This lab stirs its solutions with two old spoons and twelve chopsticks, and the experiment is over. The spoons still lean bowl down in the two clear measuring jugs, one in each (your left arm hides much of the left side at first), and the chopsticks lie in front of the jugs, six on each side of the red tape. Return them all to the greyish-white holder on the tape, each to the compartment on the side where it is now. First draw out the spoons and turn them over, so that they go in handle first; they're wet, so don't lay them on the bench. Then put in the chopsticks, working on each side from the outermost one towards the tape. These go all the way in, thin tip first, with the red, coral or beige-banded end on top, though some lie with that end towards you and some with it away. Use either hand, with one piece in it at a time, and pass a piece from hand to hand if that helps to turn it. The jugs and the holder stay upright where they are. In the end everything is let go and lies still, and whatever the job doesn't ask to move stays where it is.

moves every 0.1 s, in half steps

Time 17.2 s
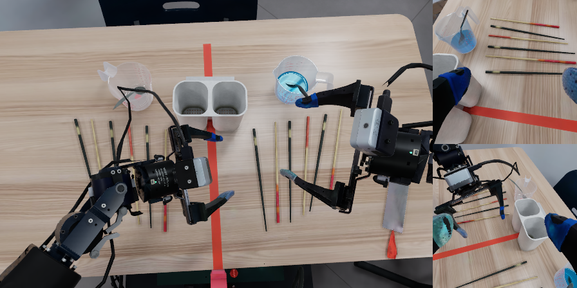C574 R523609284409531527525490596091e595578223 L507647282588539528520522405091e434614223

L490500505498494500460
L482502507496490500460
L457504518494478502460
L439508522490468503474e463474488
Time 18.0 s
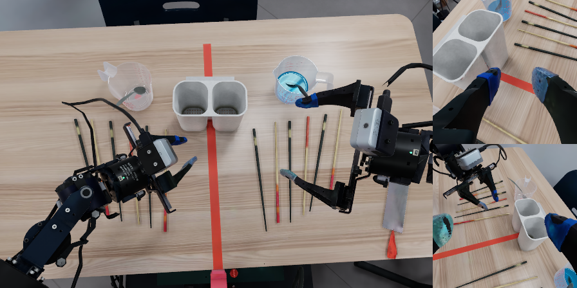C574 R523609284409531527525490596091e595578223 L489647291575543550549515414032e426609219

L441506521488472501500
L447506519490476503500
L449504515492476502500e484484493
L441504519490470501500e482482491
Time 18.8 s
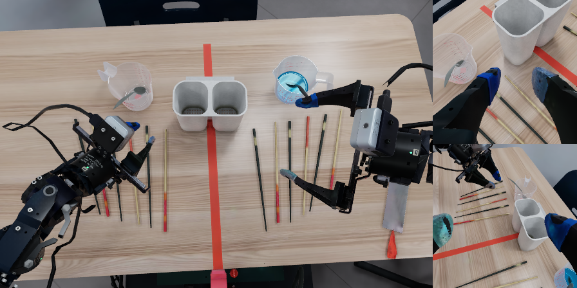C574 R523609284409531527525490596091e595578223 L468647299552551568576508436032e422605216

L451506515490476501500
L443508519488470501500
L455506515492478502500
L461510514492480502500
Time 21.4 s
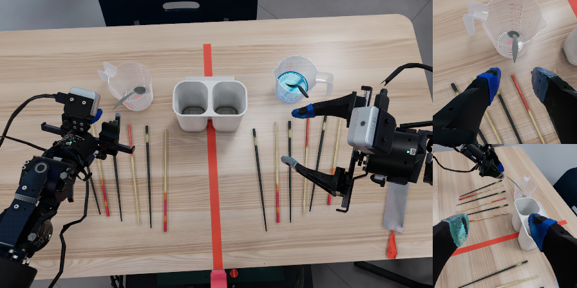C574 R522610285410531529528492596053e594579224 L449655311519563575597501474032e427609221

R469516516484512507477 L508520533500498494500
R463516518481512509490 L508520535502496494500
R463514520481512509500 L510518535502498494500
R465512520479510509500 L509512525
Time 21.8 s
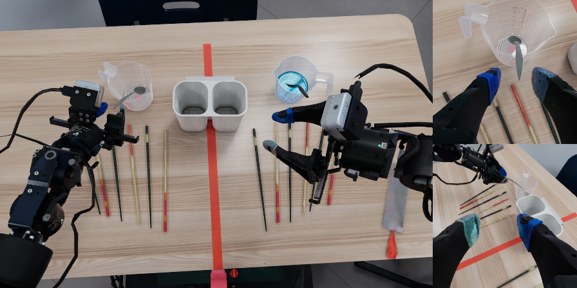C574 R516613288411531533536507593037e592586227 L449660317520563576597498477032e431611226

R467510520479510511500 L507504516502500496500
R471510524479510509500 L505498510502500498468
R473512522479510509500e484518527 L504500504500500500468
R475510525479510509500e484516527 L504498502502502500482
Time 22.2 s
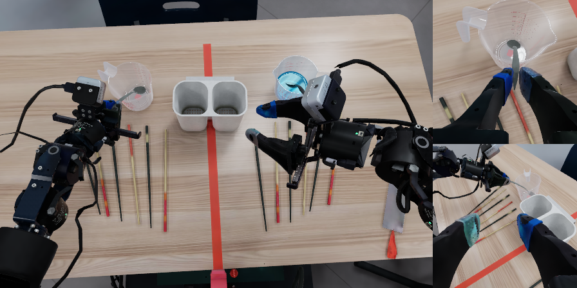C574 R511616293412531535542523588037e589591231 L450660318520562576597497477007e432612228

R477510523478510507500 L502500502502502500493
R477508525477510509500 L500492500500500500493
R477508523479508509500 L500482498500500500493
R479508523479508509500 L500458494
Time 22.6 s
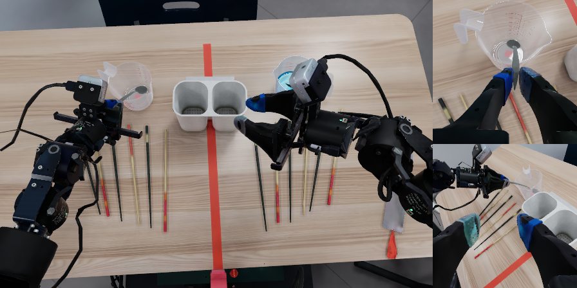C574 R507618297412532536547538580037e585594235 L451658318521562576597497476007e432611227

R479506523477508509500 L494438492504500500493
R481506521480508507500 L493422490514500497494
R481506519482508507500e471534508 L493422486518500495494
R485504513486506505500e474536502 L493442484514500497494
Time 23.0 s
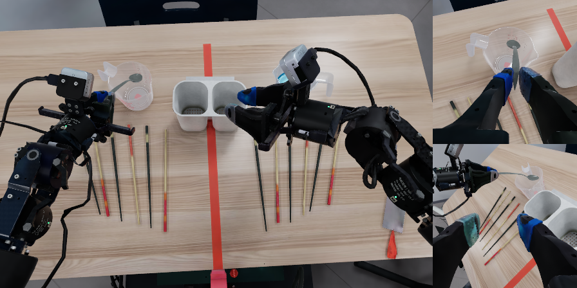C574 R504619301413533537549550572037e581598238 L451644316522555580597496476007e427609222

R485502515483506509500 L505452482523498491494
R485506517479506509500 L517456479529496482493
R485504521477508509500 L532476472529498476493
R483502521477510511500 L536492472529496476494
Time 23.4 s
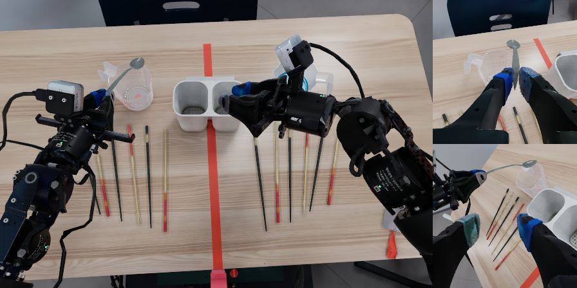C574 R502620304413535536550559563037e576604239 L453636314525537589597491477007e426609216

R483504519477508511500 L542502470530496474494
R483502517479508511500 L546502469530498472493
R485500517479508511500 L544502469528496472493
R487502517477506511500 L542504466528496472494
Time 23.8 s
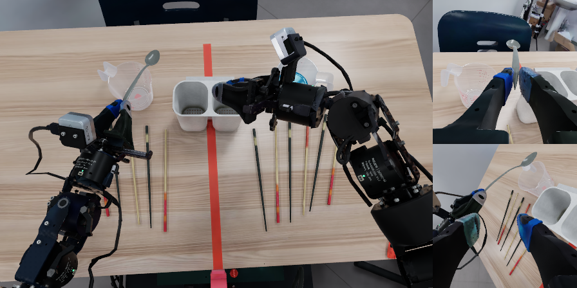C574 R500621308414535536550572549037e568609241 L462634308527508596594477476007e433615209

R487502517479506509500 L544500465530496470494
R487498517479506509500 L544502463528496472494
R487496515481506509500e461514510 L546500463528496472494
R491494518483506509500 L546498463528496470494
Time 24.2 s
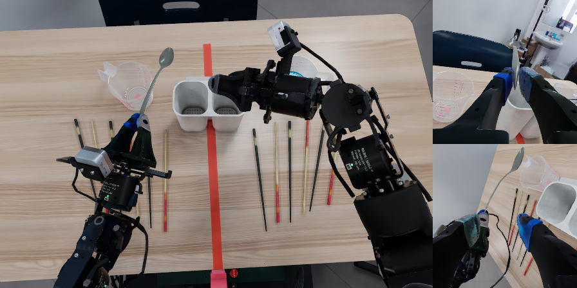C574 R498622311413536534548580536037e562612243 L470633302523482596589465472007e441619206

R489498515483506509500 L542498464526496471494
R491498514486504507500 L538498470521496477494
R493496510490502505500e464510506 L529496476517498481494
R498496506494502504500e462514500 L519496487511500489494
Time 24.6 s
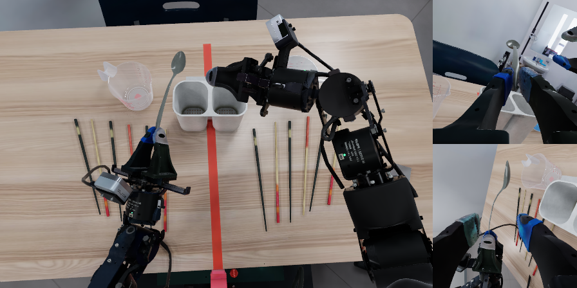C574 R497622313413536533546584528037e558612245 L476632296518467593585457468007e449622205

R494494506496504506500 L513496489509498490494
R494502502494502504500 L513494487511498491494
R496502504494502504500 L517496485509500490494
R498500504494502504500e470508500 L513496489509500490494
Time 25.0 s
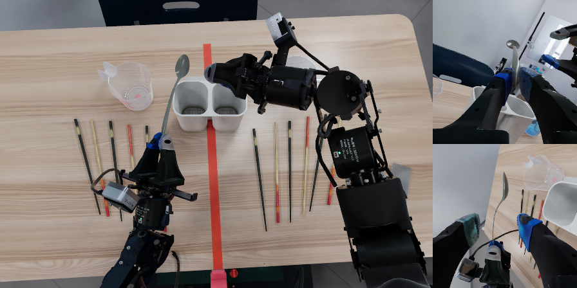C574 R497622314413536534545586525037e554614245 L478632293515461591582454467007e452623205

R498500504494500502500e464510500 L511494489509498490494
R494496504496502506500 L513494489508498492494
R494500502496502504500 L513494489508500492494
L508496494506500494494
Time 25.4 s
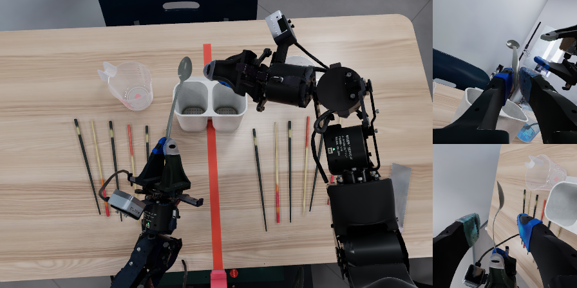C574 R496621315413535533544587523037e550614245 L480632292512456589581452466007e455623206

Re486502501 L502496498
Re488502501 L500496500
hold
hold
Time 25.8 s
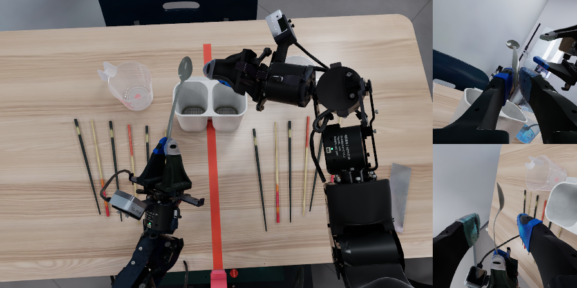C574 R496621315413535534544587522037e549615245 L480632292511456589580452466007e455624206

hold
hold
hold
hold
hold
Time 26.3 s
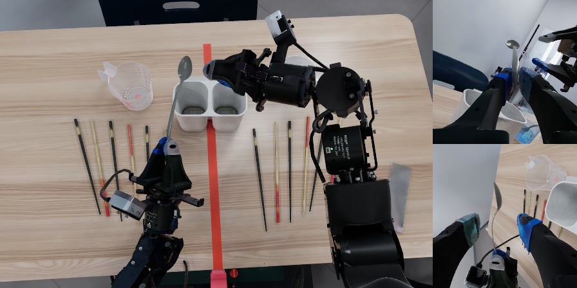C574 R496621315413535533544587522037e549615245 L480631291511455589580451465007e455624206

R494502504
R488504505500498502500
R475508511502498506500
R469508514504498508500
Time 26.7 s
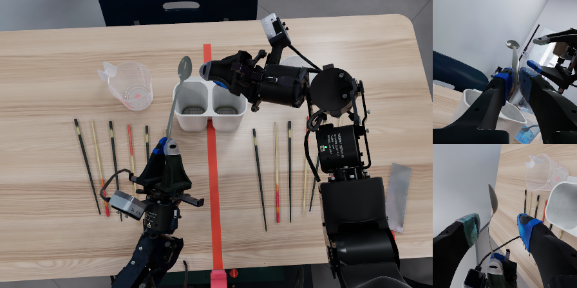C574 R494624316412534533542589521037e547615245 L480631291511455589580451465007e455624206

R471504510502498506500
R475502509502498504500
R477502509e476496507
R479502509504500504500e478498505
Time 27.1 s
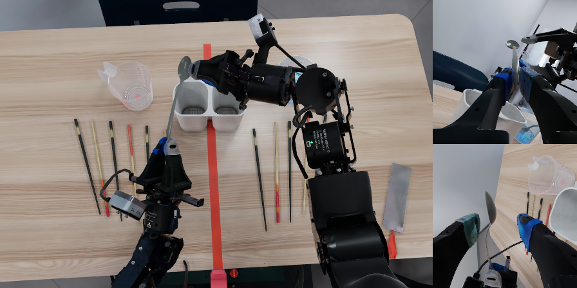C574 R489626317411532532540589522037e543614247 L480631291511455589580451465007e455624206

R482498507502500506500
R488498507
R490498507502500504500
R488498507
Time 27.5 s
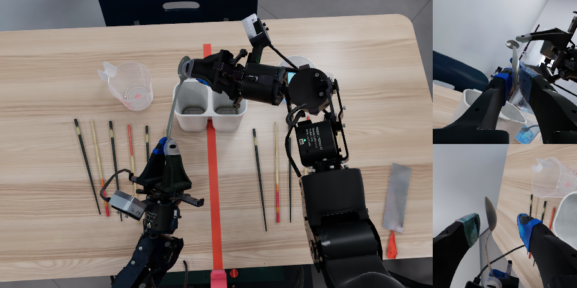C574 R487626318410529532537590522037e541614248 L480631291511455589580451465007e455624206

R492498506502500502463
R496494504502500500463
R498494504502500500477
R498498504502500500493
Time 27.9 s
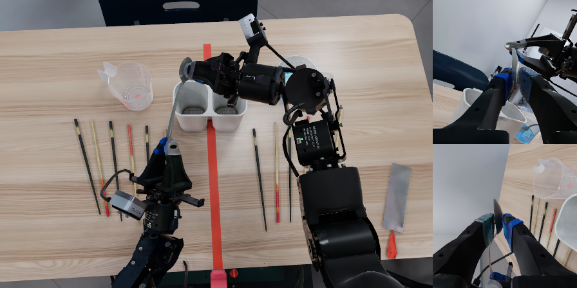C574 R486626318410528532537590524007e541613248 L480632291512455589580452465007e455624206

R496496504502500500493
R496496504502500500493
R496494504
R498494504
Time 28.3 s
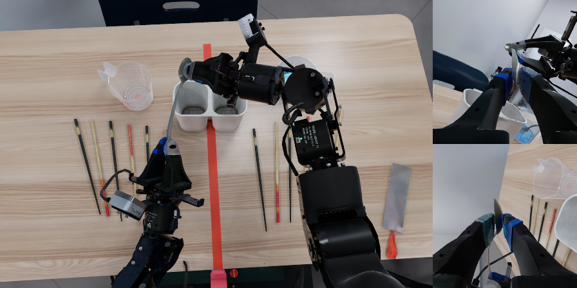C574 R486627318410529532537590524007e541613248 L480632291511455589580451465007e455624206

R498494504
R498494504
R498494504
R500494504
R500496502
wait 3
L502500500500500500530
L502500500500500500530
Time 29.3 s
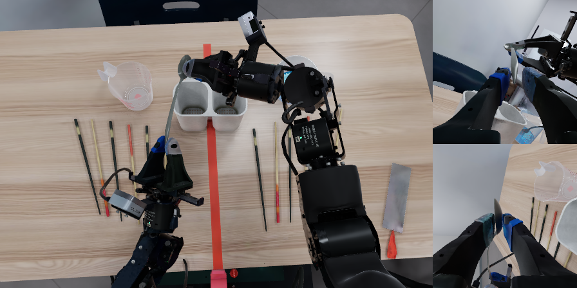C574 R486626319410527533536590524007e541613248 L480631292511454588580452465022e455624207

L500500500500500500522
R500504496
R500504498
R500504498
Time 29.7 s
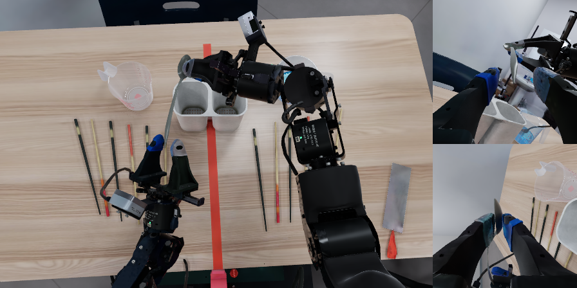C574 R486626319410527533536590524007e541613248 L480631292511454588580452465035e455624207

hold
L499506490
L497510478
R500498502504500496494 L494520464498504502500
